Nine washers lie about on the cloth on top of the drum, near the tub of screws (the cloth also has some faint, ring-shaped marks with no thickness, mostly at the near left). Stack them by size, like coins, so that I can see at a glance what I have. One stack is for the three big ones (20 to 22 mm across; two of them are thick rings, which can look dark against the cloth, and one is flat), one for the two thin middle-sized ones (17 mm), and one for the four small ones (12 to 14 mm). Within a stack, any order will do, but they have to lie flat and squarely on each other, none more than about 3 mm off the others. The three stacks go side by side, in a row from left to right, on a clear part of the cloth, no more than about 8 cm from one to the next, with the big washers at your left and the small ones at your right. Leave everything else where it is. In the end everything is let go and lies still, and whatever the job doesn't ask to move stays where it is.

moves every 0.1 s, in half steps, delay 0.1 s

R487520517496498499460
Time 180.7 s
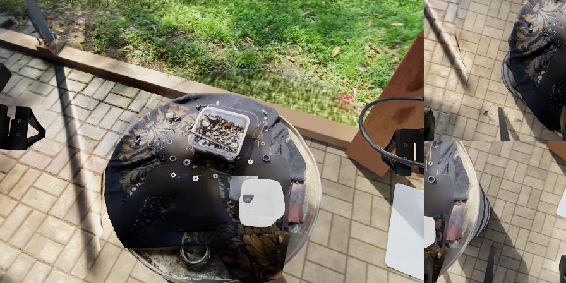C556 R585602308502589546600501493098 L410600321503588548600500493098

R473540531492494499460
R463558545488494500460
R464566547486496500473
R463564545487498498485
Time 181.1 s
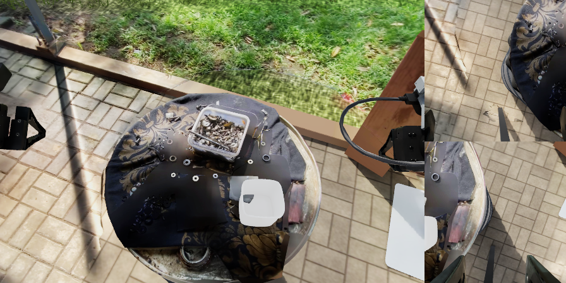C556 R580610315500591542600501500035 L410600321503588548600500493098

R463562543487498498500
R463562543487498498500
R463562545487498498500
R463564545486498499500
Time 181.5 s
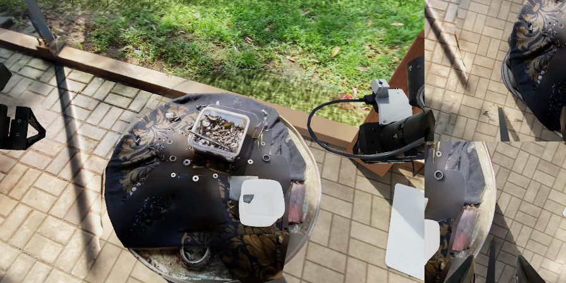C556 R573620323499593535600500505033 L410600321503588548600500493098

R461564545486498499500
R462562547487498496500
R462558547489498496500
R460554550491496497500
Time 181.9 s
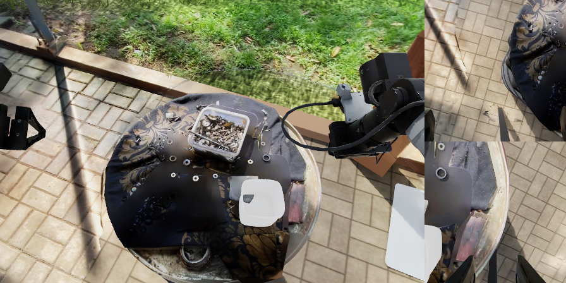C556 R566632330498597526600499509033 L410600321503588548600500493098

R461548554493496497500
R460544560496496499500
R458540562496496499500
R460542562496496499500
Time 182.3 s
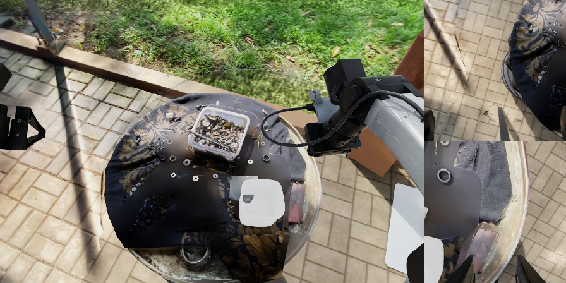C556 R560643337498598518599499513033 L410600321503588548600500493098

R458542562496496499500
R458544562496494499500
R456544563496494499500
R456546559496494499500
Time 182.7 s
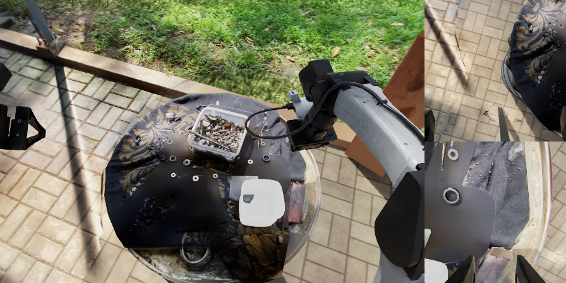C556 R553652346498599512598500518033 L410600321503588548600500493098

R455548557493494497500
R455548555493494497500
R469530540
R474526537500498500500
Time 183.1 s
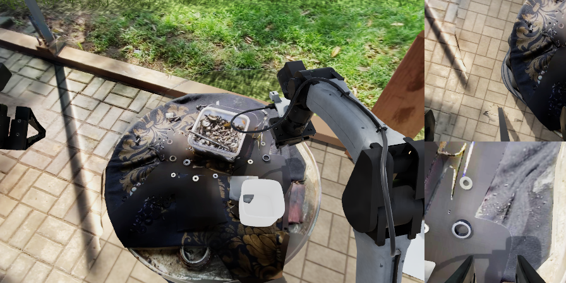C556 R547662353499600506597500522033 L410600321503588548600500493098

R478518538500500500500
R477520543
R477524532500498500500
R480522526
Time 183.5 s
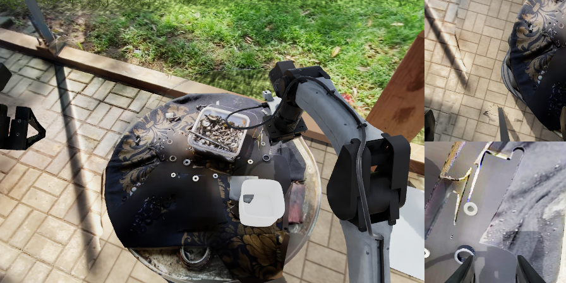C556 R545666358499600505597500523033 L410600321503588548600500493098

R482514522
R483510519
R485508517
R486512515
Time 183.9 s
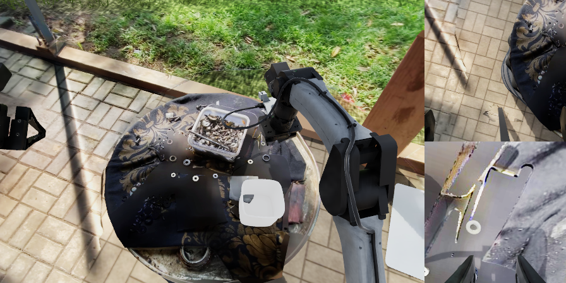C556 R543668360499600505597500524033 L410600321503588548600500493098

R486514515
R486516513
R486510513
R488504510
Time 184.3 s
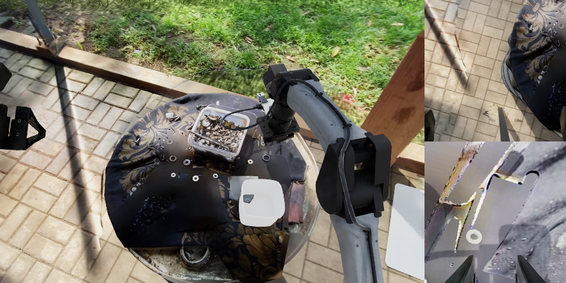C556 R543671361499600504597500524033 L410600321503588548600500493098

R490500512
R490498510
R490498510
R490498510
R490498510
R490498510
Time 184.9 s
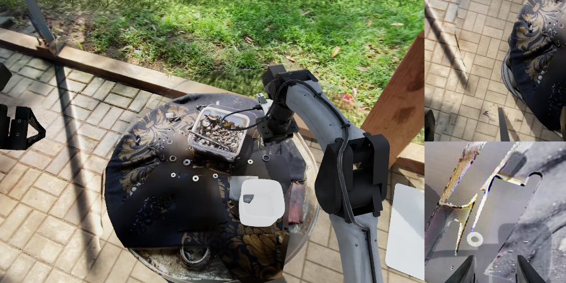C556 R543671361499600505597500524033 L410600321503588548600500493098

R492500510
R495502507
R500502502
R500502502
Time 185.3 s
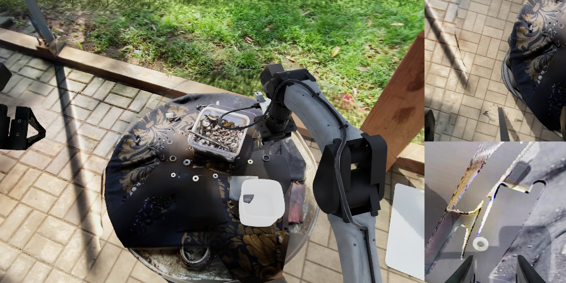C556 R541671362499600506597500524033 L410600321503588548600500493098

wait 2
R498506502
R494510501500498500500
R494510499
R491514497
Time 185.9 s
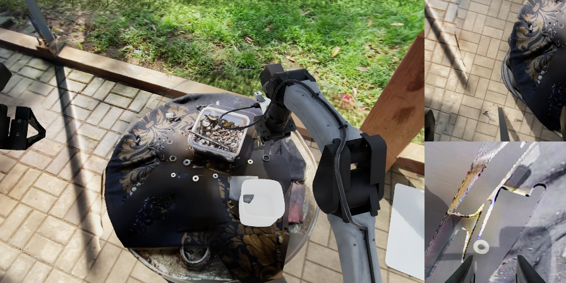C556 R541671363498600506597500524033 L410600321503588548600500493098

R489516498
R491516497
R491516497
R491518497
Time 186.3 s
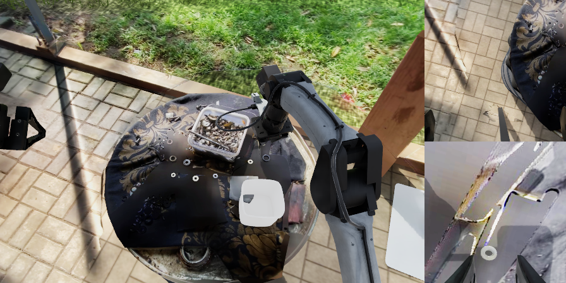C556 R539672363498600507597500525033 L410600321503588548600500493098

R493516497
R497514496
R501514494
R503516493496500499500
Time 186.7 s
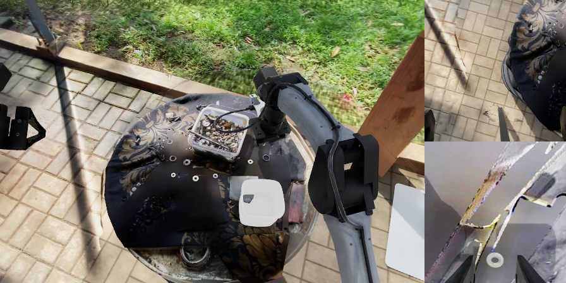C556 R538674364498600508597500525033 L410600321503588548600500493098

R504520487493500497500
R503520485491500497500
R505522485491500497500
R505522485491500497500
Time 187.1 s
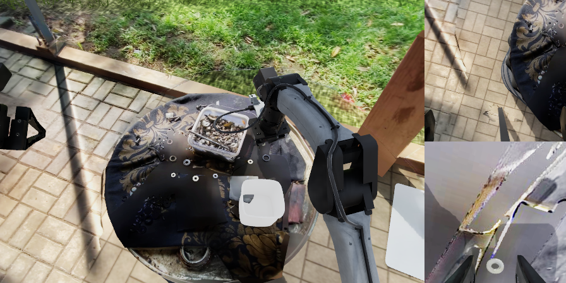C556 R538675363498600507597500525032 L410600321503588548600500493098

R500500500500500500500
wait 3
R500502498500500500475
R500504498500500500475
R500504498498500500490
